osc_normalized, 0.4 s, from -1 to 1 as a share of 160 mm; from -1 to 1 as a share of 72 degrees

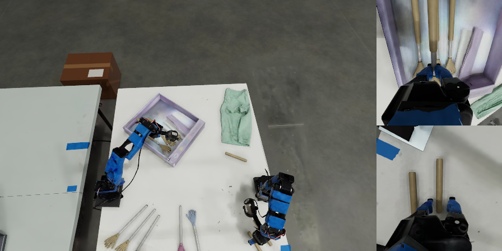R -191 -259 34, -18 7 -98, -49 86 15, 31. L 242 134 87, 20 -17 -96, 78 -56 27, 8. Camera -162 14 911, 47 -1 -88, 0 -100 1

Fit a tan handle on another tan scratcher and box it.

[0.003, -0.005, -0.005, -0.005, -0.015, 0.001, 0.45, 0.005, -0.003, -0.002, -0.004, -0.002, 0.014, 1.00]
